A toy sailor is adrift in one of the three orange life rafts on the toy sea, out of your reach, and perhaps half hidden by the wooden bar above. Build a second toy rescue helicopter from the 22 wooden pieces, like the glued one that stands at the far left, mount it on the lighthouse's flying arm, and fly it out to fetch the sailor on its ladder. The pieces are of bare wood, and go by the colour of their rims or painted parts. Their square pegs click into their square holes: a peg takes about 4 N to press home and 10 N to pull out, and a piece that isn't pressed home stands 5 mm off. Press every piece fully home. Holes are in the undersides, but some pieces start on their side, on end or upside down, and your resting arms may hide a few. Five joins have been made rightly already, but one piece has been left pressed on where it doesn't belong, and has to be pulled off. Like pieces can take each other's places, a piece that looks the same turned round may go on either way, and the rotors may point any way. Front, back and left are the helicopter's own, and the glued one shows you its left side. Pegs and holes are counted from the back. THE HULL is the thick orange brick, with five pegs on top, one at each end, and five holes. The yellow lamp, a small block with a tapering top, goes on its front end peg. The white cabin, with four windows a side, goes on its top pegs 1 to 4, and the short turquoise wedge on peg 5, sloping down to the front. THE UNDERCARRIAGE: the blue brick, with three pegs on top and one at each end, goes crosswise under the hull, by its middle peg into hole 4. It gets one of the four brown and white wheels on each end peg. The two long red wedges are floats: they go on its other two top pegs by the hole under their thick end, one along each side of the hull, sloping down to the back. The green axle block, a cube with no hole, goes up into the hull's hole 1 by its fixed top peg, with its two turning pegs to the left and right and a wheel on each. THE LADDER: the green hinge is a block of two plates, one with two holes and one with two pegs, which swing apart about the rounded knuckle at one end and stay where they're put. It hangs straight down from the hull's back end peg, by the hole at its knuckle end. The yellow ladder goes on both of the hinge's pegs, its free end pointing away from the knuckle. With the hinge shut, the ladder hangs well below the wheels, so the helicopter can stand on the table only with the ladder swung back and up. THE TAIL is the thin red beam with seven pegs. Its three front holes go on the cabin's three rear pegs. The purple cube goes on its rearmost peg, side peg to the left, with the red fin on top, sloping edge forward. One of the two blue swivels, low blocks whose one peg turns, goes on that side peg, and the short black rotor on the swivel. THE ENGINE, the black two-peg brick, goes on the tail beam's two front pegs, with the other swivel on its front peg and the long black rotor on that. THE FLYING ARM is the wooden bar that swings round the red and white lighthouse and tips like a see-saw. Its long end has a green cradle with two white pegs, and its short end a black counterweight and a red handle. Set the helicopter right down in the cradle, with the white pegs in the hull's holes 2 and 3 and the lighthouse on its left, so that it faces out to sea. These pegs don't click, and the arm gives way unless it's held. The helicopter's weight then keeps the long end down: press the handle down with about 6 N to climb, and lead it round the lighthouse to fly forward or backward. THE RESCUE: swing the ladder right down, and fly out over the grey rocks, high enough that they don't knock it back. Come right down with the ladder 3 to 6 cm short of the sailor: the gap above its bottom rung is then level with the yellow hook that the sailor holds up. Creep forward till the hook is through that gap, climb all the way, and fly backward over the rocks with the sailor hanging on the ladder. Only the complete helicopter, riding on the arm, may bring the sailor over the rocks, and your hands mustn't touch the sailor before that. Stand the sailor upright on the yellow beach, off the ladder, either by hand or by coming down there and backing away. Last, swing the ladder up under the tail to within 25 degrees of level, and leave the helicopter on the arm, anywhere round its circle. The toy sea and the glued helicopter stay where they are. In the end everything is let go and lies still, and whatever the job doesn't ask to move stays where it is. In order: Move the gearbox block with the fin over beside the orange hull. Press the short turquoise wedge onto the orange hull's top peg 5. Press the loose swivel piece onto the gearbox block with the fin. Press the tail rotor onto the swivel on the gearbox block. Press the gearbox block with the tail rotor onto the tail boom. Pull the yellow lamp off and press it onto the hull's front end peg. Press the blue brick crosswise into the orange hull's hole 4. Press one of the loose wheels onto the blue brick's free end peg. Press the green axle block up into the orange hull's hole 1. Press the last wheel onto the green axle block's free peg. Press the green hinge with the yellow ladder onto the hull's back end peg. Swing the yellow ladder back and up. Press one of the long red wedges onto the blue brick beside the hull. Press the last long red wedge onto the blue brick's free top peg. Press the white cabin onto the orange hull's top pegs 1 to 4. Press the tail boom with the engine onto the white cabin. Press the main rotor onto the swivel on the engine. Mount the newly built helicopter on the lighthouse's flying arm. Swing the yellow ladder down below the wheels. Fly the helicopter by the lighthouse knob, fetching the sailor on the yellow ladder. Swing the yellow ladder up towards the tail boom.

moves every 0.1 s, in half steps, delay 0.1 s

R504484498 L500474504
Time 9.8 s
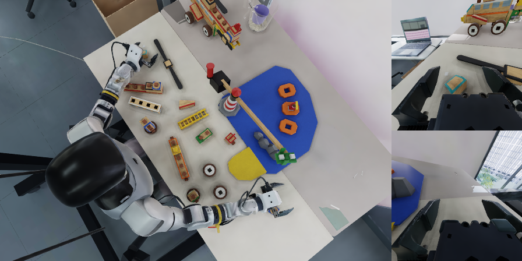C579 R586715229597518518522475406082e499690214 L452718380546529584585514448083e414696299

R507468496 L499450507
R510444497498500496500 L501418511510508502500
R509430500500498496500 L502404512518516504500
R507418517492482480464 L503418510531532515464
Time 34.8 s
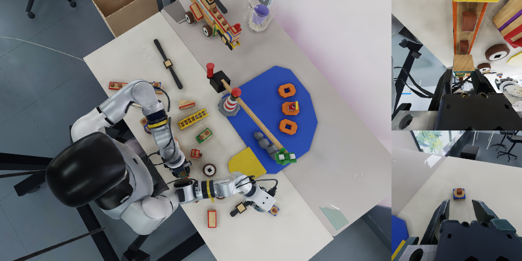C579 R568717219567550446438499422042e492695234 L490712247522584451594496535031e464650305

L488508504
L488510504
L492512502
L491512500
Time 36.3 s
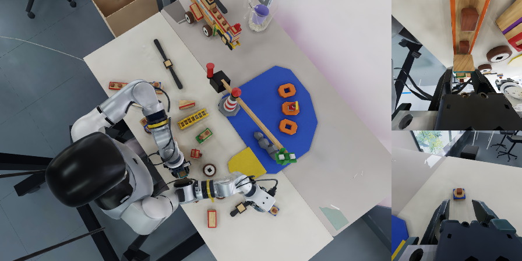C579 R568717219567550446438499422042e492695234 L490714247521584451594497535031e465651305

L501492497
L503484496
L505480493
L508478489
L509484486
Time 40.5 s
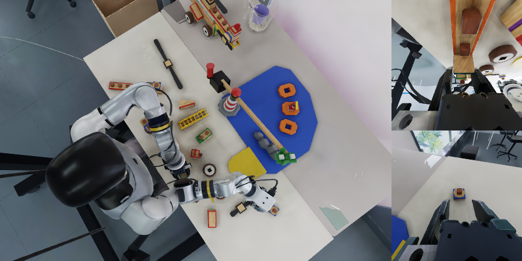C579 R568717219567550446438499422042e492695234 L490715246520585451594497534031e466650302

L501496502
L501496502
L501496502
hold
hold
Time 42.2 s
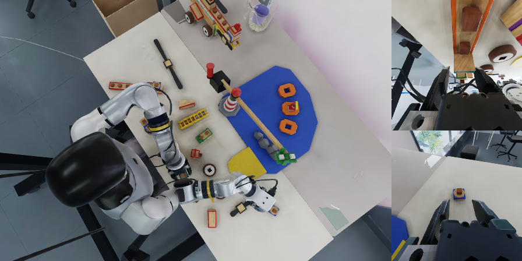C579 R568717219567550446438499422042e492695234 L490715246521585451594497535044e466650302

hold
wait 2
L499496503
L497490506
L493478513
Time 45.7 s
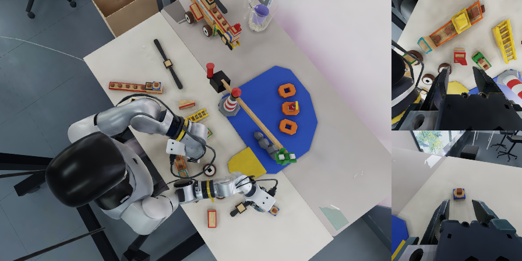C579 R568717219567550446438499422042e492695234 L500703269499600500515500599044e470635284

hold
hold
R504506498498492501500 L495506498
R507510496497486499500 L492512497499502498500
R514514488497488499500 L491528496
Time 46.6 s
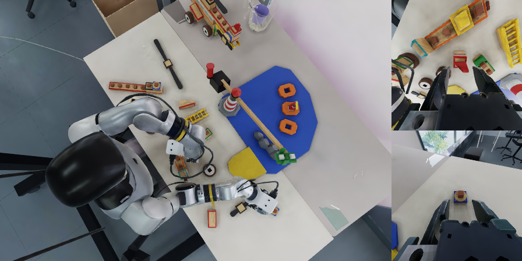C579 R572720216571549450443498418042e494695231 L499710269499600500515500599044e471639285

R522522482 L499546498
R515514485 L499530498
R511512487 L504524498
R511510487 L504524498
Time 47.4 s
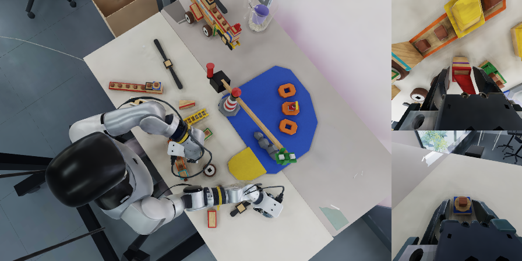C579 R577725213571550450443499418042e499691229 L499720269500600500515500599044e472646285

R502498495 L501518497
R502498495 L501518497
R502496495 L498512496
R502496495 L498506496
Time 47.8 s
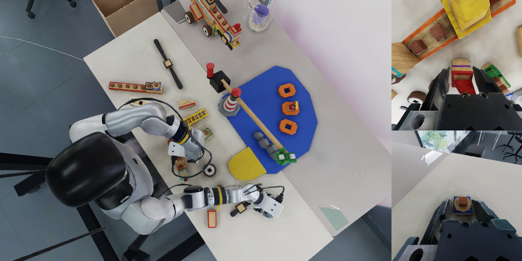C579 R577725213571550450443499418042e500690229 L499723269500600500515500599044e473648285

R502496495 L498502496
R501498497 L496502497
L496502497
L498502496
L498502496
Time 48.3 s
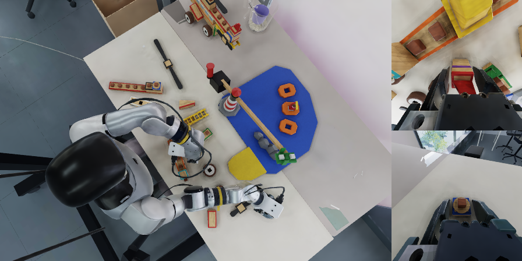C579 R577725213571550450443498418042e500690229 L499723269500600500515500599044e473648285

hold
hold
hold
R500500500500500500460 L500500500498500501460
R500500500500500500460 L500500500500500500460
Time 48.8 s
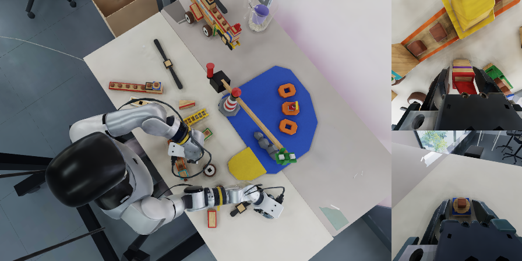C579 R577725213571550450443498418031e500690229 L499723268500600500515500599031e473648285

R500500500500500500470 L500500500500500500470
R500500500500500500469 L500500500500500500469
R500500500500500500469 L500500500500500500469
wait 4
R502482499 L498488496499500503490
R504464498499502503490 L496474493
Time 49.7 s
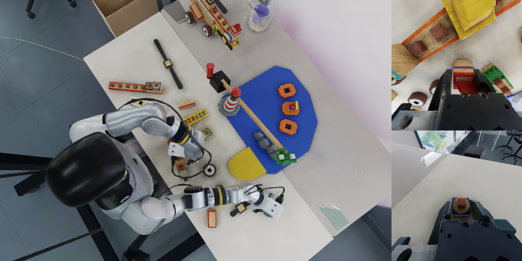C579 R578724213571549450443499418031e500690229 L499723268499600500516500599031e473647285

R502452499504498503490 L495456496
R496454502507492505490 L495448496
R492458511516478501490 L495448516499492494490
R486472521523464501490 L497450533501486484490
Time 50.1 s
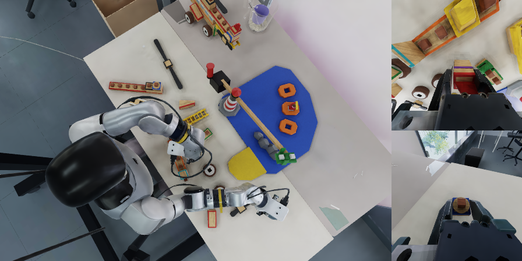C579 R578715212573550453446500416031e499692227 L499715270500600501515499599031e471641287

R478474543529446499490 L491460539500480479490
R471472565530434498490 L482472534500480479490
R462470586528428497490 L476478531500478479490
R456468600523424497490 L473478535502476478490
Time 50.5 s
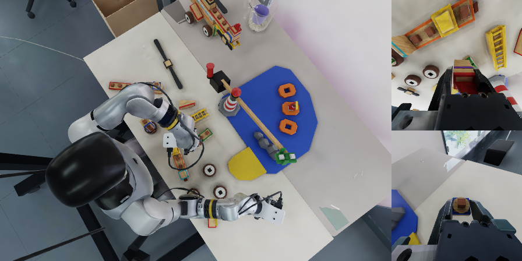C579 R574710220583554488477514404031e494695220 L498708279514599503501496600031e465633295

R446476612521424500490 L469482527501478481490e457478547
R441478619519422501490 L466484522500480482490e457484543
R431486622517422507490 L472484515499484485490
R424490617516424510490 L474484511500488487490
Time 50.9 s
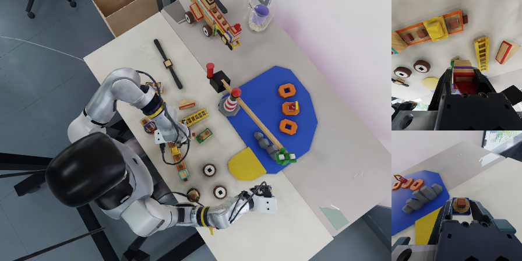C579 R565706239579553531521524405031e492696214 L492705284523597506486498599031e457628303

R416494612516424514490 L476486510501490488490
R409498607516424518490 L477488508502490490490
R407500594517426523490 L486492503501494493490
R403502587517428527490 L493496499
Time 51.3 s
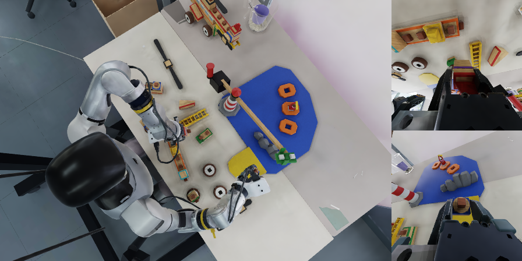C579 R551704258553554566558533426031e494693211 L488703286528596508479498598031e453627306

R402500576519432535490
R402496567520434539490
R404494557522440547490e531468490
R404494550523444551490e530468498
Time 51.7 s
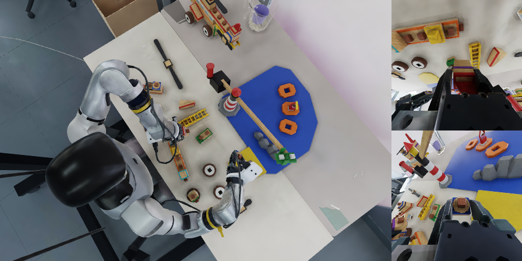C579 R535704270512553584574552457031e499689210 L488703286529595508479499598031e453626306

R407488551526448558490
R413482553527452560490
R419478556525456561490
R421480560521458561490
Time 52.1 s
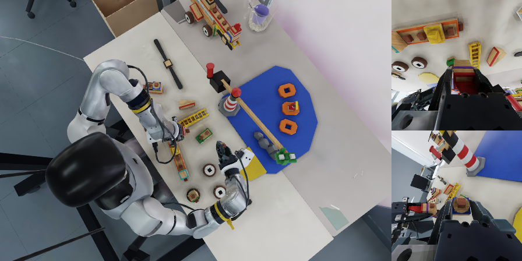C579 R520701280470539587562577487031e505684214 L488703286529595508479498598031e453626306

R425480560515460555490
R429486553508464550490
R430492539504472538490
R428498527503478532490
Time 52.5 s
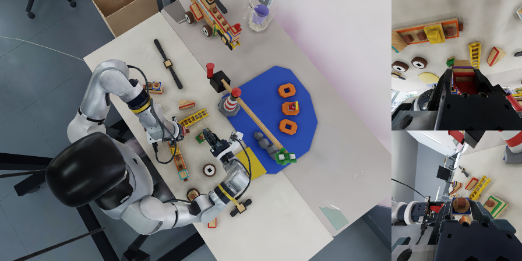C579 R506699290442522578539592504031e507682224 L488703286529595508479498598031e453626306

R445498511503488519490
R460494501504496512490e489514488
R481488499506500508490e496506484
R492480502508502507490
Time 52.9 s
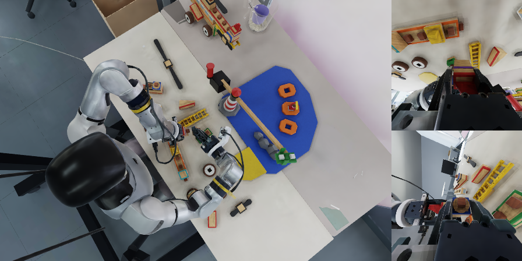C579 R499701290436520574534594504031e506684226 L488703286529595508479498598031e453626306

R497484506506502508490
R500482504506502508490
R502484504506502508490
R502484504506502508490
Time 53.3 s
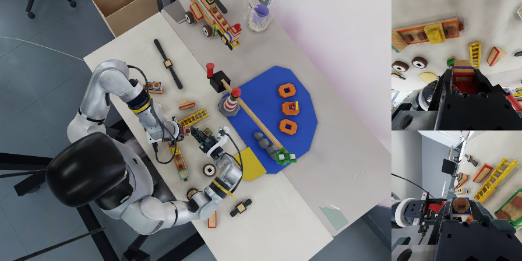C579 R498701291436519574533594505031e506684225 L488703286529595508479498598031e453626306

R502486504505502506490
R503490501
R501494502
R500498500
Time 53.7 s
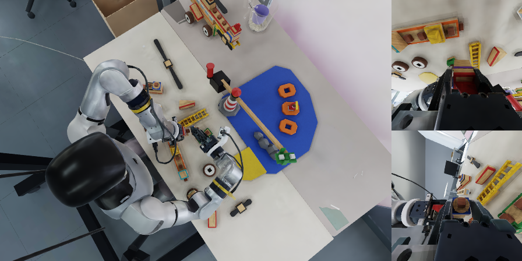C579 R498699291436516575531595507031e506684225 L488703286529595508479498598031e453626306

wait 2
R496500505
R492500506496496502490
R489502506
R489504501
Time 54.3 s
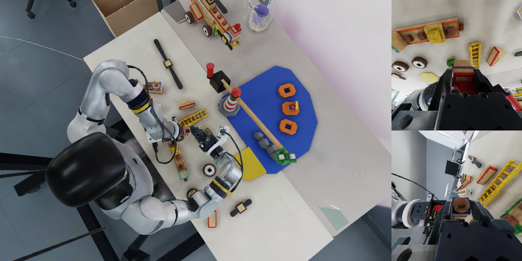C579 R497698292435515574530595507031e505685226 L488703286529595508479498598031e453626306

R490506498
R492504497
R495504498
R495502498e505496488
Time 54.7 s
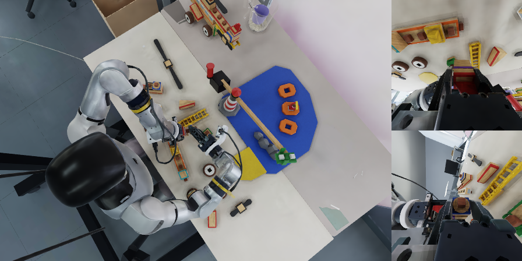C579 R496699292434516574530595506031e505685225 L488703286529595508479498598031e453626306

R496502500e505494488
R496504500
R495502503
R497504499
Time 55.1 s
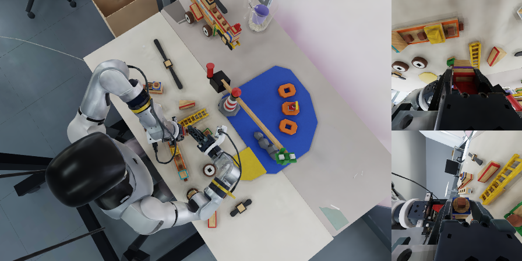C579 R495699291434515574529595506031e506685224 L488703286529595508479498598031e453626306

R495506498
R492508497
R495508494
R500506491
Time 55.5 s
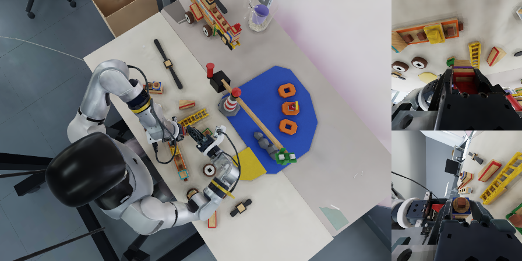C579 R494699291434515574529595507031e506685224 L488703286529595508479498598031e453626306

R502510495e505494488
R502512499e505494493
R500512504
R499510507
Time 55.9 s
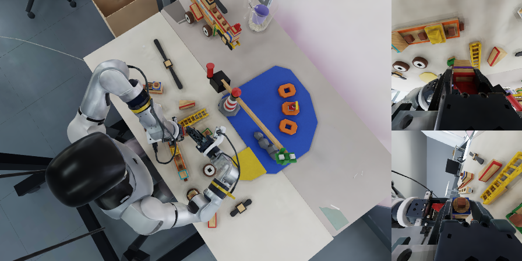C579 R494699291434514574529595508031e506684223 L488702286529595508479498598031e453626306

R499506507
R498502505
R500500500
R501498497
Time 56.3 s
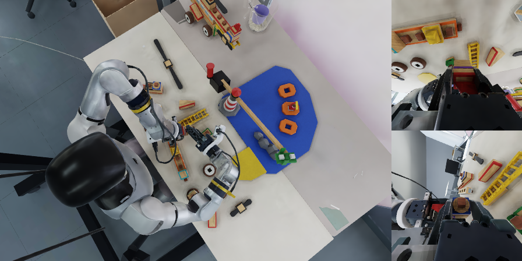C579 R494699292434515574529595506031e506684224 L488703286529595509479497598031e453626306

R501498493
R500500491
R500504491
R501508493
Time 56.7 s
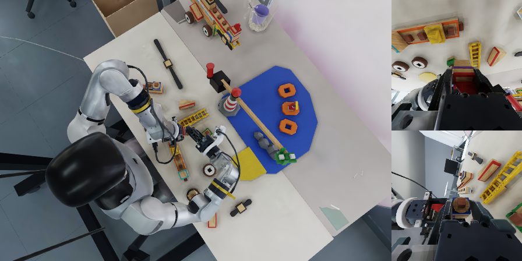C579 R494699291435516574530595506031e506684223 L488702286529595507479499598031e452626306

R500510496
R502514499 L500502504
R499508503
R498504505
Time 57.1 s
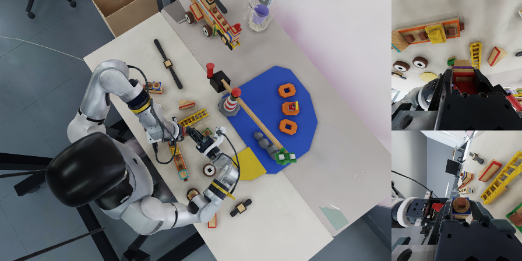C579 R494699291434514574529595508031e506684223 L488702286529595507479499598031e453626306

R489506501 L506498503501500497490
R482510496496498500490 L516492505502500495490
R476512492495496503490e498502488 L525486505502498490490
R470516491494494505490e499502489 L533482507501496486490
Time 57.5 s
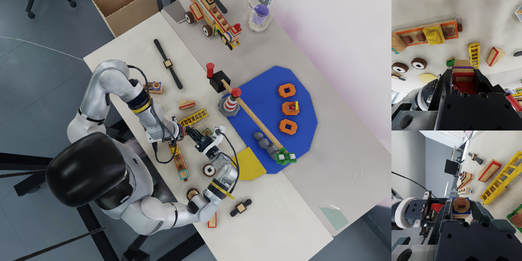C579 R494700292435516575531595507031e505685222 L488703286528596508480497598031e453626306

R472514490496494505490 L532482506501496486490
R475512491497496499490 L530484505501496486490
R477512492495490503490 L529484503501498488490
R477512492490484507490 L527484504501498488490
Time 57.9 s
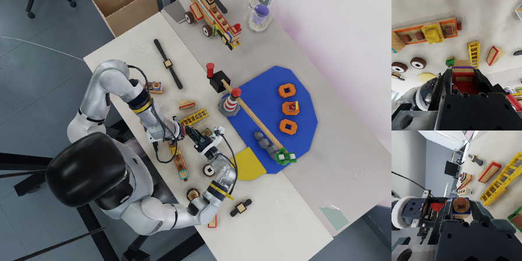C579 R493700292437515576532594508031e506685221 L488703287528595509480497598031e453626306

R479512491490490512490 L527484504500496487490
R478516489491496514490 L524486503501498488490
R478514489493496508490 L524486503501498488490
R478514489494492501490 L527484504500496487490
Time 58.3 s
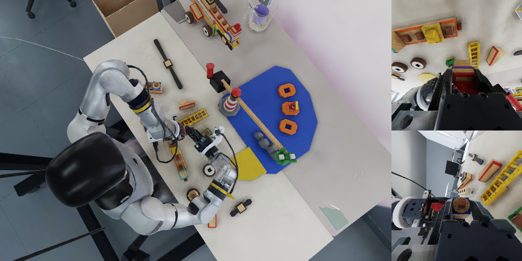C579 R493700292436514575529595507031e506684222 L488703287528596509480497598031e453626306

R485508492495494498490 L516490501500498491490
R493504495497496499490 L505496497500498496490
R501502497 L501498497499500498490
R508500498498498501490 L495502496
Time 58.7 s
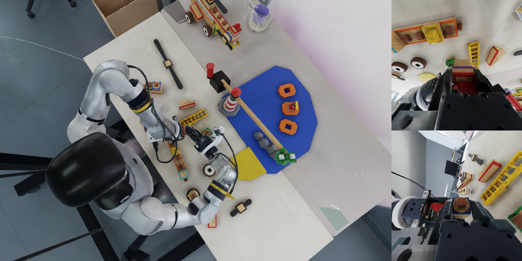C579 R493700292436515575531595507031e506684222 L488703286529595509479497598031e453626306

R506500499 L495500496
R503502496 L495502496
L496502497
L496502497
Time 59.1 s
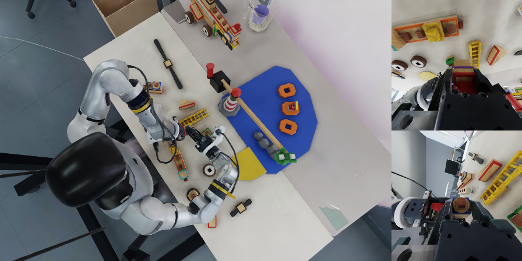C579 R494700291435515574530595507031e506684222 L489702286530595508479498598031e453626306

L495502498
L495502498
L495502498
L496502497
L497500499
R504502500
R507500501
R507500501
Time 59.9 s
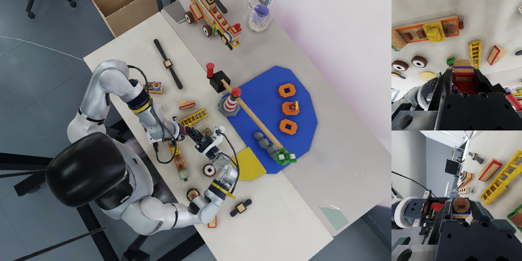C579 R494700291434515574530595507031e506683222 L489702286530595508479499598031e453626306

R505500502
R505500502
R505500502
R505500502
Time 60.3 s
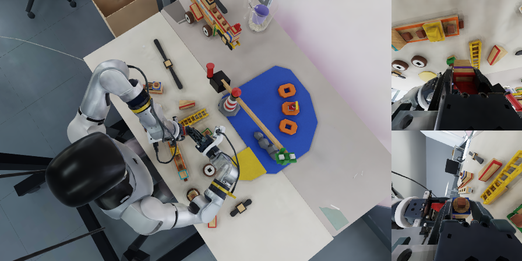C579 R494699291434515574529595507031e507683223 L489702286531595508479499598031e453626306

R505502502
R504502500
R503502501
hold
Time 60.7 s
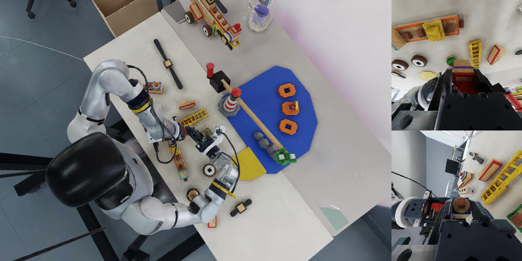C579 R494699291434515574529595507031e507683222 L489702286531595508479499598031e452626306

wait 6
R490506498497500499490 L508496503501498497490
R477512494496498502490 L519490506501498493490
R469514492496494505490 L526486507502498490490
R460516489494490505490 L534482509502496487490
R466516491494492501490 L535482506501494486490
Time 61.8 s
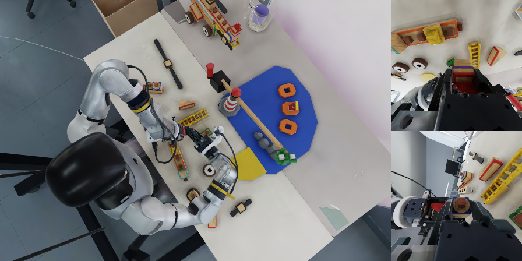C579 R493700291435514575530595507031e506684221 L488703286528596508481497598031e453626306

R469514489495494498490 L534484505501494486490
R470514491492486502490 L537482505501494484490
R470512491489480508490 L537482505500494482490
R472512490490486515490 L537482505500492482490
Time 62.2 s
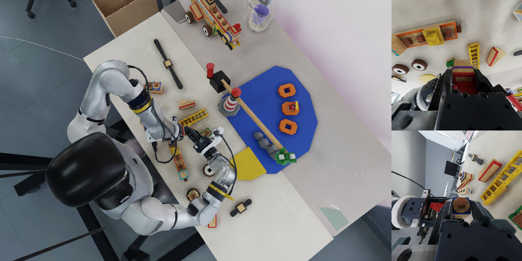C579 R493700292435516575531595507031e505685221 L488703287528596509481497598031e453626306

R471514488493496517490 L534482505499494485490
R469514489494494510490 L530484502500496487490
R467512488492488502490 L527484504500496487490
R477506492494490501490 L514492501500496491490
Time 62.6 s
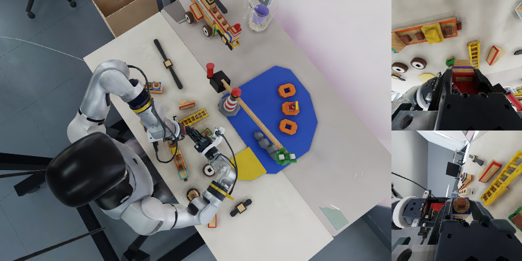C579 R494700292437513576529595508031e506685221 L488702287528595509481497598031e453626306

R488502495496492500490 L504498498498498496490
R495498498496494502490 L496502497498498501490
R500500500496494502490 L488504495
L486506496
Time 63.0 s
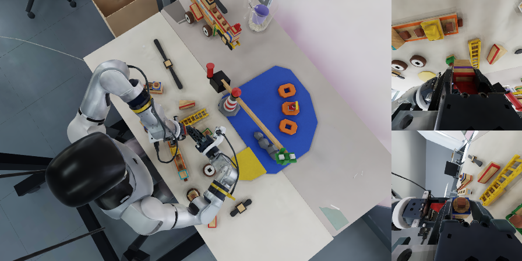C579 R495699292436515575531595507031e506684222 L490702287531595509479498598031e453626306

R492504497 L484506495498502505490
R489504497 L484508495497504508490
R489504497 L484508495497504508490
R489506497 L482508496499502507490
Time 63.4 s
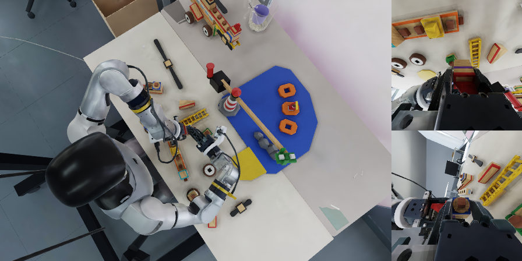C579 R495699292436515575530595507031e507683222 L490702287532594509478498598031e453626306

R490506498 L482508496499502507490
R492504497 L485508497499502507490
R495504498 L487506498498502505490
R496502497 L490506498
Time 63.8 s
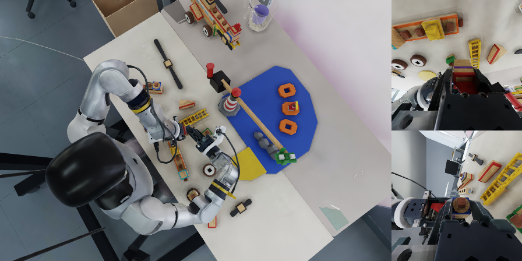C579 R494699291435515574530595507031e507683222 L489702286531595509479498598031e452626306

L493504499
L496504500
L497502499
hold
R504498503
R506496503
R506498503
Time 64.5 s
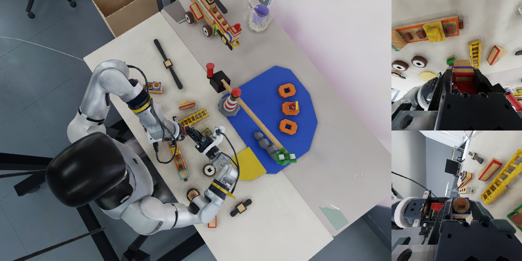C579 R494700291434515574529596506031e507683222 L489702286530595508479499598031e452626306

R505498502
R504498503
R504498503
R504498503
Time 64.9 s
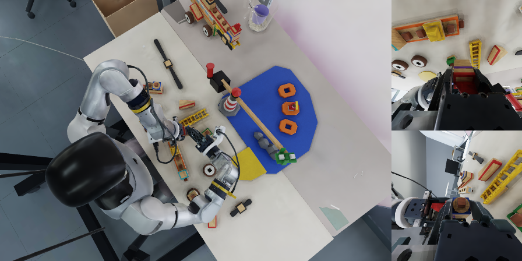C579 R494699291434515574529596506031e507683223 L489702286531595508479498598031e453626306

R504498503
R504498503
R503498501
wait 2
R487506498500498500490 L511494503501500497490
R474512493496496502490 L524486508502498490490
R466514491496494505490 L529486507502498490490
R460518489492492506490 L531484508502496487490
R465516489495492503490 L533484507501496486490
